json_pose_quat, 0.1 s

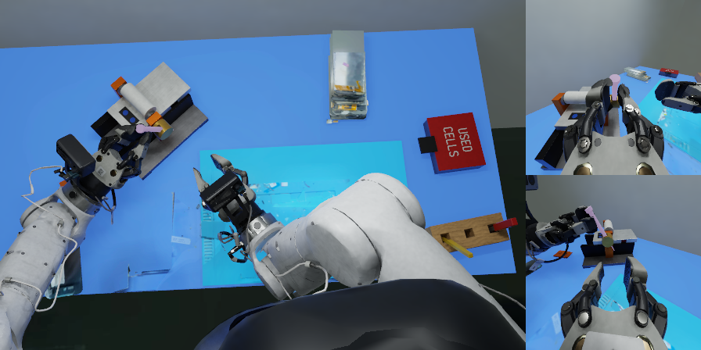R 459 86 108, 88 47 -6, 48 -88 0, 35. L 530 185 146, 55 -81 21, -83 -56 2, 9. Camera 191 26 1005, 25 -5 -97, -19 -98 0
{"right": {"position": [0.459, 0.086, 0.108], "rotation": [0.168, -0.704, -0.178, -0.666], "gripper": 0.035}, "left": {"position": [0.530, 0.185, 0.146], "rotation": [0.369, 0.557, -0.289, 0.686], "gripper": 0.009}}

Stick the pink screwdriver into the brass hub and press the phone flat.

{"right": {"position": [0.459, 0.087, 0.108], "rotation": [0.169, -0.704, -0.178, -0.666]}, "left": {"position": [0.529, 0.186, 0.142], "rotation": [0.375, 0.541, -0.280, 0.699], "gripper": 0.028}}
